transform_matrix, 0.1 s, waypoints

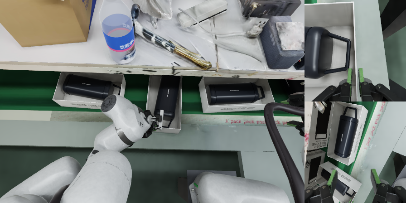R 258 -479 382, 43 0 -90, -85 -34 -40, 68. L 266 -33 79, -2 -45 -89, -100 6 0, 16. Camera 62 -34 945, 37 1 -93, 3 -100 0
right matrix: 0.307 -0.851 0.426 0.258 -0.941 -0.338 0.004 -0.479 0.140 -0.403 -0.905 0.382; gripper: 0.068
left matrix: -0.055 -0.998 -0.023 0.266 -0.892 0.060 -0.447 -0.033 0.448 -0.004 -0.894 0.079; gripper: 0.016

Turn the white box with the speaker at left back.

right matrix: 0.313 -0.850 0.424 0.257 -0.939 -0.343 0.005 -0.479 0.142 -0.400 -0.906 0.382
left matrix: -0.055 -0.998 -0.028 0.266 -0.893 0.062 -0.446 -0.033 0.447 0.000 -0.894 0.079; gripper: 0.000
